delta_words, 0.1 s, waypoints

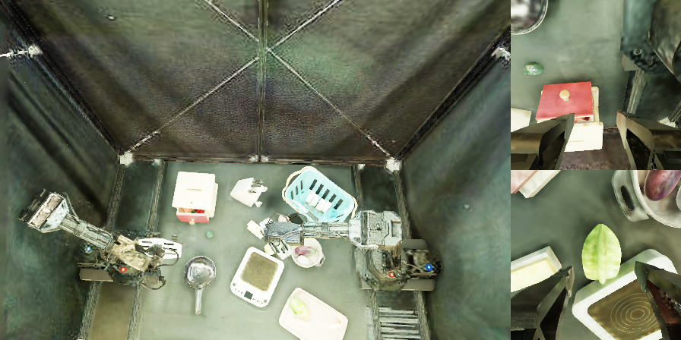R 79 1191 261, 10 100 2, 52 -4 -85, 63. L -305 1094 264, -2 86 50, -99 -7 8, 46. Camera 1259, 0 90 43, 100 0 0

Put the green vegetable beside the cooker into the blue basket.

R right 4 down 21 away 2 tipnear 1 ccw 1 tipleft 1 L right 0 tipaway 0 close 1
